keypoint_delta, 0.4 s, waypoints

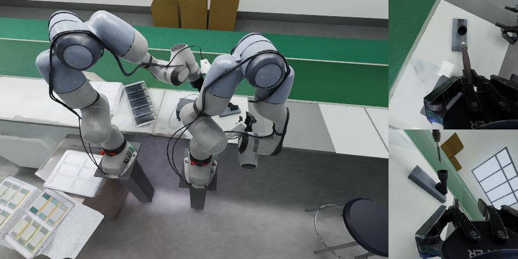R 294 830 682, 12 11 99, 58 -82 2, 47. L 66 754 762, 40 92 5, 32 -9 -94, 16. Camera 941, 0 82 57, 100 0 0

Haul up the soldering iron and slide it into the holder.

R500500500503497500497504499 L518513502495501517506498487
